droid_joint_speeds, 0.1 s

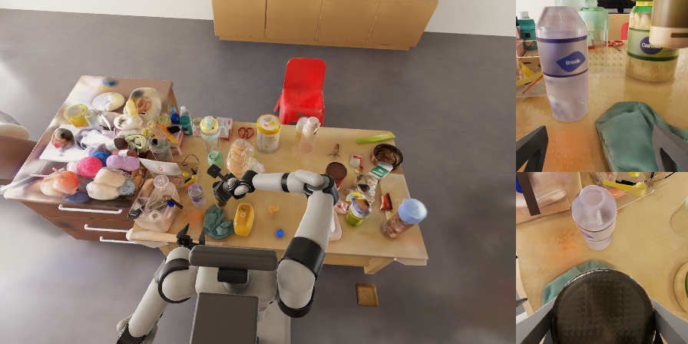R joints -82 15 -96 -91 89 19 8, 414 129 252, 29 56 -77, 88 -48 -2, 53. L joints 51 47 0 -114 19 -40 3, 301 234 89, 99 -17 1, -17 -99 0, 72. Camera -165 -45 1263, 56 1 -83, 5 -100 2

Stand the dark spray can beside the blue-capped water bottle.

[0.04, -0.14, -0.01, 0.09, -0.02, -0.01, -0.03, 0.87, 0.00, 0.00, 0.00, 0.00, 0.00, 0.00, 0.00, 0.20]
